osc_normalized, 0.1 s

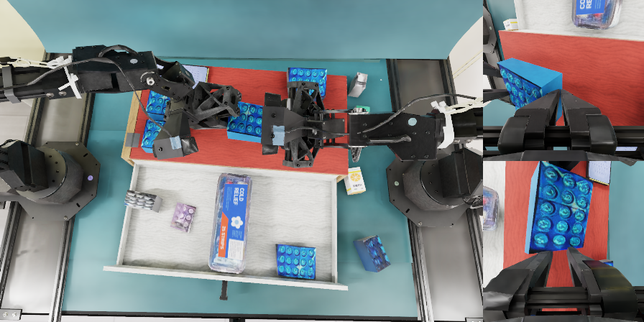R 84 -63 225, 37 49 -79, 91 -2 41, 14. L 82 38 217, -8 -52 -85, 4 85 -52, 0. Camera -163 5 806, 28 0 -96, 2 -100 1

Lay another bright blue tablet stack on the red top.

[0.039, -0.084, -0.017, 0.004, 0.001, 0.000, 0.57, 0.036, -0.084, -0.017, 0.000, 0.000, 0.000, 1.00]
